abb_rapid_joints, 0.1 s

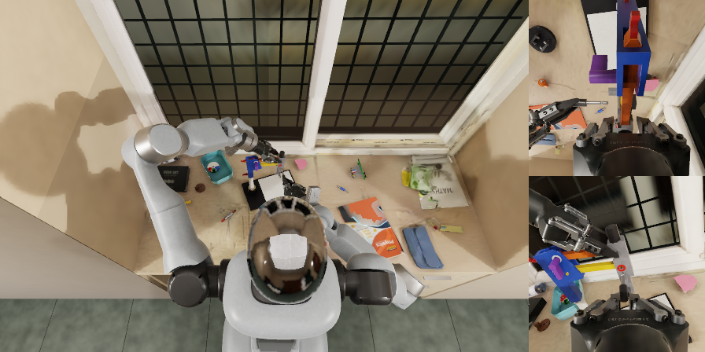R joints -61 55 -11 129 68 -25 49, 470 -37 220, 81 35 -47, 19 -92 -35, 12. L joints 125 69 -57 -88 78 -2 -30, 552 -13 255, 14 -61 -78, 98 21 1, 36. Camera -151 26 1309, 50 2 -86, 0 -100 -2
T_ROB_R: MoveAbsJ [-60.6,55.4,-10.7,129.3,68.4,-25.4,49.2], vmax, fine, tool0;
T_ROB_R: g_MoveTo 12.4;
T_ROB_L: MoveAbsJ [124.6,69.4,-56.7,-88.1,77.9,-2.0,-30.4], vmax, fine, tool0;
T_ROB_L: g_MoveTo 36.2;

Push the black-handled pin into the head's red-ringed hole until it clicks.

T_ROB_R: g_MoveTo 0.0;
T_ROB_L: MoveAbsJ [126.8,69.0,-57.2,-87.0,78.1,0.1,-30.9], vmax, fine, tool0;
T_ROB_L: g_MoveTo 36.9;
